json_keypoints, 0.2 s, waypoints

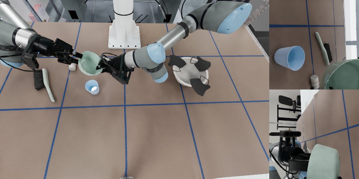R 446 -209 273, 17 89 -42, -7 -41 -91, 53. L 460 -127 211, -15 -83 -54, -10 -53 84, 30. Camera 803 5 703, -41 7 -91, 6 100 5
{"right": {"points": [426.3, -316.2, 323.3, 448.7, -193.9, 306.6, 443.7, -223.8, 240.2]}, "left": {"points": [478.5, -27.9, 275.6, 457.7, -140.3, 231.5, 462.6, -114.0, 189.9]}}

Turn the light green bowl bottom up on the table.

{"right": {"points": [426.4, -316.5, 322.8, 447.5, -202.2, 288.3, 445.2, -216.0, 257.7]}, "left": {"points": [480.1, -17.7, 282.1, 459.2, -130.1, 238.1, 464.2, -103.7, 196.3]}}
